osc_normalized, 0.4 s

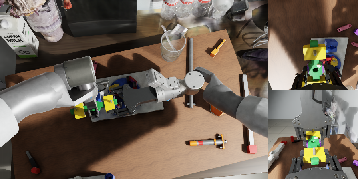R 415 35 211, 0 100 -2, 100 0 0, 45. L 416 83 217, 0 -1 -100, 100 0 0, 39. Camera 169 19 1042, 31 -7 -95, -23 -97 0

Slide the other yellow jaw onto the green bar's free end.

[-0.004, -0.006, 0.006, 0.005, -0.001, 0.002, -0.63, -0.001, 0.072, -0.038, 0.002, -0.001, 0.117, 0.26]
